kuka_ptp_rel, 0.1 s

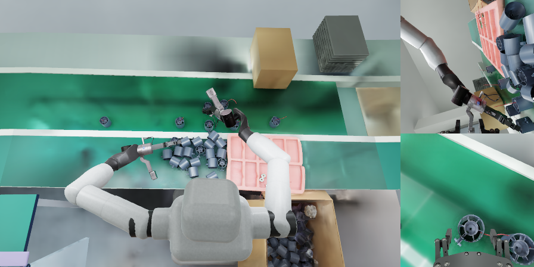R joints 60 15 -84 -51 74 26 -9, 636 -22 75, 60 35 -72, 51 -86 1, 69. L joints -59 64 105 -83 62 -22 62, 374 146 213, 21 -98 0, 26 6 -96, 34. Camera 32 29 1347, 32 0 -95, 0 -100 -1

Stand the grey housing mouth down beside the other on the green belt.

R: PTP_REL {A1 0.33, A2 3.14, A3 0.97, A4 -5.58, A5 1.32, A6 1.92, A7 -2.46}
R: GRIP(70.6)
L: GRIP(35.8)
